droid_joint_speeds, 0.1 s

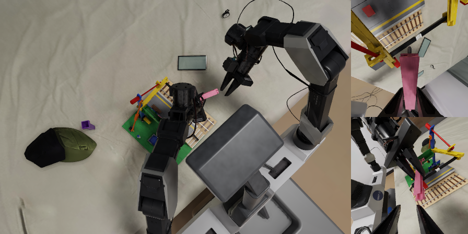R joints 2 100 -78 58 45 -65, 290 -201 249, -15 71 -69, 86 -26 -45, 26. L joints -53 126 -106 19 -7 -112, 328 -131 231, 13 -71 -70, 85 -28 44, 18. Camera 207 104 1060, 15 -14 -98, -67 -74 0

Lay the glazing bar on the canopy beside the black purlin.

[-0.07, 0.13, 0.22, -0.66, 0.40, -0.29, 0.73, 0.26, 0.11, -0.40, 0.44, -0.21, -0.51, 1.00]
